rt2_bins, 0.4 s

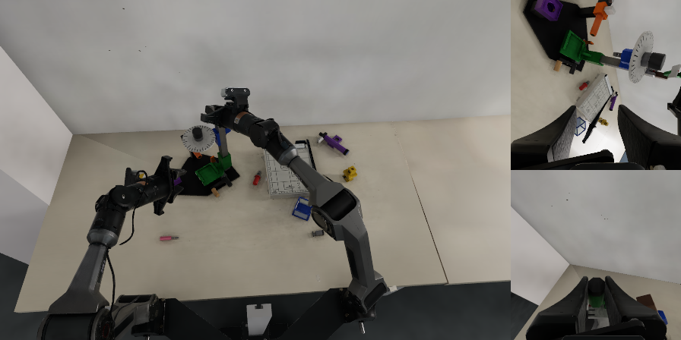R 508 95 317, 69 65 -32, 46 -74 -50, 17. L 315 194 241, 61 -45 -65, 60 -27 75, 44. Camera -130 5 992, 53 -3 -85, -6 -100 0

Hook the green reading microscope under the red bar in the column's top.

0 128 129 126 128 128 128 255 128 128 128 128 128 128 139
